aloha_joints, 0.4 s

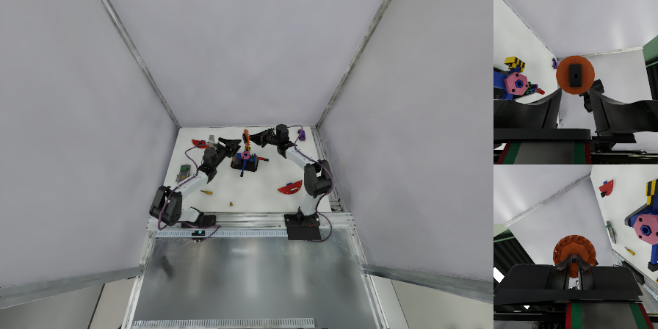R joints 19 104 73 15 -42 102, 425 -14 270, 46 87 -20, -44 2 -90, 12. L joints -26 80 43 35 7 -81, 374 60 280, 84 -55 -2, -7 -14 99, 57. Camera -146 2 970, 49 1 -87, -1 -100 -2
[-0.455, 1.392, 0.758, 0.610, 0.121, -1.408, 0.66, 0.325, 1.813, 1.275, 0.259, -0.736, 1.785, 0.14]

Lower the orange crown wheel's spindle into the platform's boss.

[-0.471, 1.478, 0.831, 0.615, 0.087, -1.401, 0.67, 0.325, 1.813, 1.275, 0.259, -0.736, 1.786, 0.00]
